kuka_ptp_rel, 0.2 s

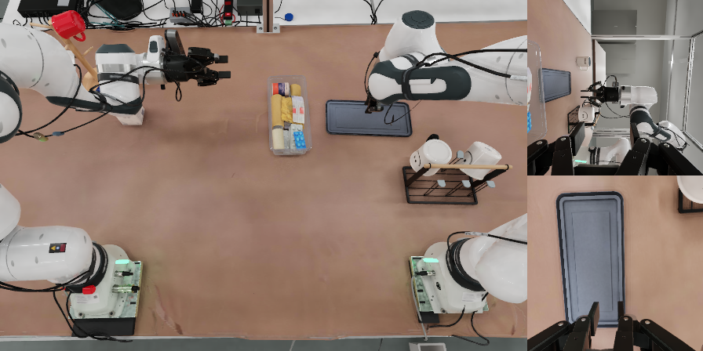R joints 36 9 -13 -130 4 140 113, 493 -315 149, 0 0 -100, -100 5 0, 26. L joints 2 21 -19 -122 -97 105 54, 530 134 305, 2 -100 0, 0 0 100, 61. Camera -85 18 1038, 36 1 -93, 0 -100 -2

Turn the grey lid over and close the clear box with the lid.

R: PTP_REL {A1 0.32, A2 0.01, A3 -0.31, A4 -0.01, A5 0.05, A6 -0.02, A7 0.01}
R: GRIP(25.8)
L: GRIP(60.1)
